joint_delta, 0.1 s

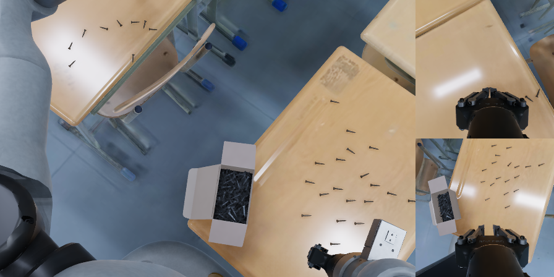R joints -30 38 -32 134 140 -37 84, 278 -98 144, 12 21 -97, 29 -94 -17, 20. L joints 171 43 -61 -24 -88 21 50, 540 626 10, 15 -3 -99, -43 -90 -4, 6. Camera 107 20 1029, 23 20 -95, 65 -76 0

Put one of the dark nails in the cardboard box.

R500500500500500500500499 L494496502490501500495494
